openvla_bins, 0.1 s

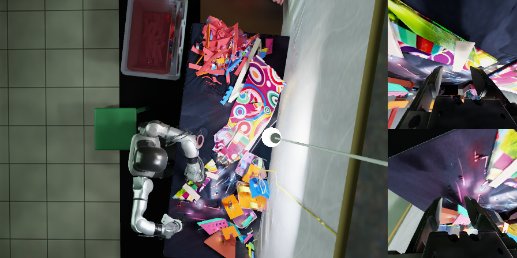R -63 511 1926, 27 9 96, 42 -91 -3, 42. L 65 259 1969, 40 10 91, 29 -96 -2, 53. Camera 2006, -3 2 -100

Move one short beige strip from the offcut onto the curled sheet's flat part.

128 128 128 127 128 128 132 128 128 128 128 128 128 163
